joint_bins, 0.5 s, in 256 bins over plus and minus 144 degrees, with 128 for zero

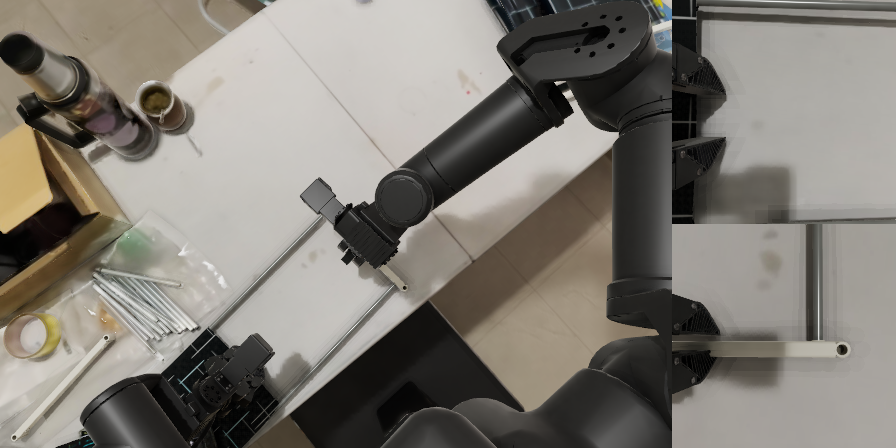R joints -85 -49 126 -122 -141 10 -58, 269 -163 27, 1 -2 -100, 12 -99 2, 14. L joints -81 55 -120 -134 61 57 8, 228 155 17, 3 -21 -98, -99 -13 0, 41. Camera 224 -62 872, 13 -10 -99, -62 -78 0

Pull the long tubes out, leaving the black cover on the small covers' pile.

124 120 131 130 132 137 133 0 127 135 126 126 119 127 121 93
